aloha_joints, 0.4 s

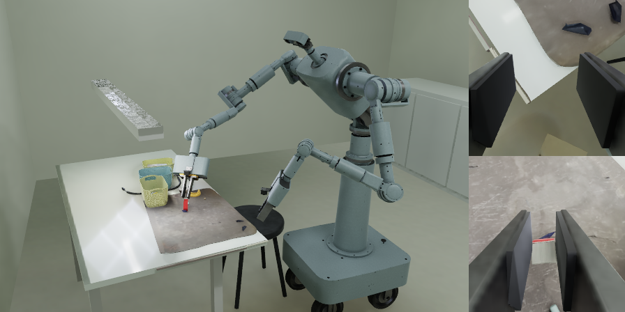R joints 13 93 36 -32 68 45 -42, 720 39 78, 36 56 -75, 85 -53 1, 16. L joints -138 -64 117 -125 -22 84 -9, 492 352 98, 41 -23 -88, -50 -87 0, 46. Camera 1092 1675 866, -32 -88 -34, -94 34 0
[-2.408, -1.110, 2.038, -2.180, -0.385, 1.470, -0.156, 0.52, 0.221, 1.631, 0.636, -0.558, 1.195, 0.779, -0.737, 0.18]

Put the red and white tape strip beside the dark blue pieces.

[-2.409, -1.114, 2.042, -2.179, -0.383, 1.470, -0.157, 0.51, 0.172, 1.727, 0.565, -0.636, 1.061, 0.682, -0.530, 0.10]
